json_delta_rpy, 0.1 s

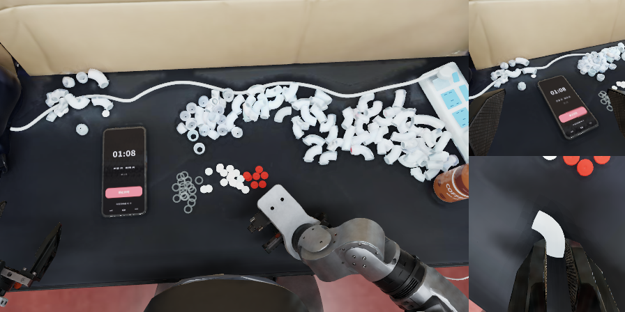R 172 -76 18, 35 29 -89, 64 -76 1, 13. L 170 279 184, 89 -37 -26, -37 -93 4, 82. Camera 107 -3 766, 24 0 -97, -3 -100 -1

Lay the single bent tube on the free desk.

{"right": {"position": {"x": -0.1, "y": 0.4, "z": 0.4}, "grip": 0.00}}
